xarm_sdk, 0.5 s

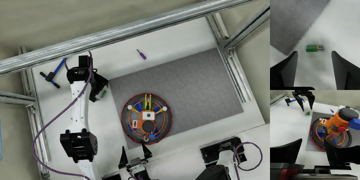R 148 106 83, 99 7 -14, 8 -99 12, 85. L 437 185 55, 1 0 -100, -65 76 -1, 70. Camera 233 70 956, 18 -5 -98, -28 -96 0
right.set_servo_cartesian([148.4, 105.6, 83.2, 139.3, -79.5, 45.1])
right.set_gripper_position(842)
left.set_servo_cartesian([436.8, 185.3, 54.7, -179.4, 0.4, -139.3])
left.set_gripper_position(693)

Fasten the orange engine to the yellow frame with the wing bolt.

right.set_servo_cartesian([148.5, 105.7, 83.3, 139.8, -79.7, 44.5])
right.set_gripper_position(847)
left.set_servo_cartesian([436.1, 185.4, 37.4, -179.2, 0.4, -139.2])
left.set_gripper_position(694)
